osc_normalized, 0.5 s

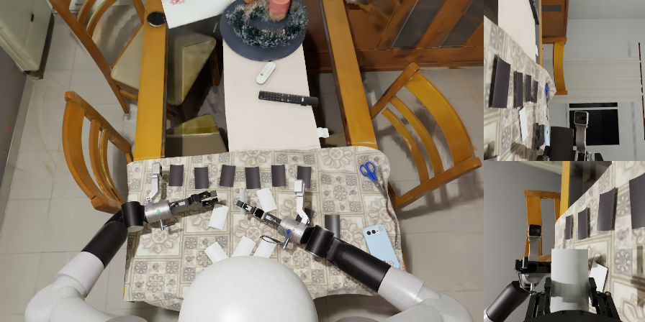R 395 -8 103, 50 82 -28, 6 -35 -93, 47. L 420 92 114, 25 -97 0, 0 0 100, 69. Camera 75 1 1243, 38 0 -92, 0 -100 0

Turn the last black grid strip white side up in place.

[0.011, 0.019, -0.097, -0.538, -0.087, 0.087, -0.22, -0.041, 0.374, 0.001, 0.000, 0.000, 0.000, -0.99]
